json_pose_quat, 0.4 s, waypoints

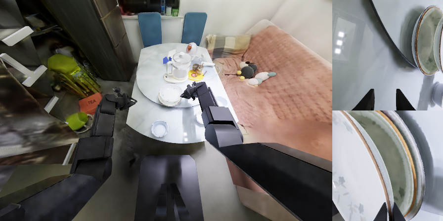R 661 -96 81, 23 65 -72, -30 -66 -69, 4. L 581 235 118, 47 -56 -68, 19 -69 70, 20. Base. Camera 218 25 636, 50 0 -87, -1 -100 0
{"right": {"position": [0.661, -0.096, 0.081], "rotation": [0.369, -0.909, 0.185, -0.053], "gripper": 0.004}, "left": {"position": [0.581, 0.235, 0.118], "rotation": [0.349, 0.900, 0.181, 0.189], "gripper": 0.020}, "base": [0.000, 0.000, 0.000]}

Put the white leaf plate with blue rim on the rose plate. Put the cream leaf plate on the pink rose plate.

{"right": {"position": [0.666, -0.094, 0.069], "rotation": [0.369, -0.909, 0.183, -0.065], "gripper": 0.000}, "left": {"position": [0.581, 0.234, 0.118], "rotation": [0.349, 0.900, 0.181, 0.190]}}
